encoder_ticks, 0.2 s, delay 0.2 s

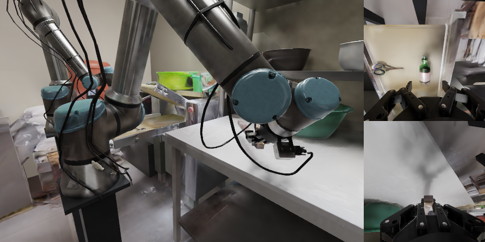R joints 26 -70 117 -117 -44 -118, 488 -558 134, 54 54 -64, -71 71 0, 25. L joints 69 -93 153 -170 -83 -20, 390 334 96, 35 0 -94, 0 100 0, 88. Camera -78 -794 378, 63 72 -29, 75 -66 0
2347,1255,3378,722,1552,709,25,2836,992,3791,116,1104,1824,88

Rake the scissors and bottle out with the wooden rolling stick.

2347,1255,3378,722,1552,709,0,2832,1014,3817,75,1106,1821,88
